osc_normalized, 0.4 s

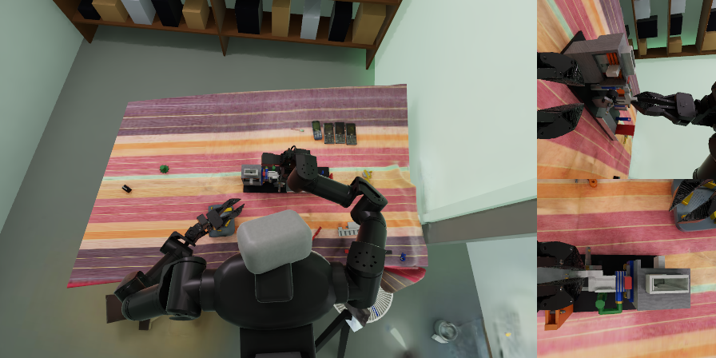R 430 -56 143, 2 24 -97, 100 -7 1, 10. L 325 134 102, 55 -82 -15, -83 -56 0, 24. Camera 66 0 1286, 30 0 -96, -5 -100 -2

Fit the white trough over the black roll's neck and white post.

[-0.004, -0.001, -0.064, 0.001, 0.001, -0.001, 1.00, 0.000, 0.000, 0.000, 0.000, 0.000, 0.000, 0.45]
